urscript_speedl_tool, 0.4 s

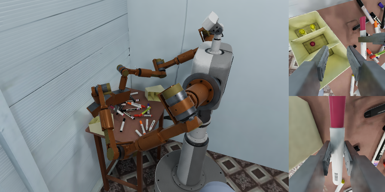R -191 871 1101, -25 96 -15, 59 27 76, 14. L -257 809 1003, 1 88 48, 72 -34 61, 24. Camera 971, 0 56 83, 100 0 0

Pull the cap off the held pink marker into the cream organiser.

speedl(in_tool([0.000, -0.009, -0.044, 0.26, 0.01, -0.62]), a=5) # right
rq_move(255) # right
speedl(in_tool([-0.007, 0.050, -0.020, -0.18, 0.25, 0.63]), a=5) # left
rq_move(166) # left
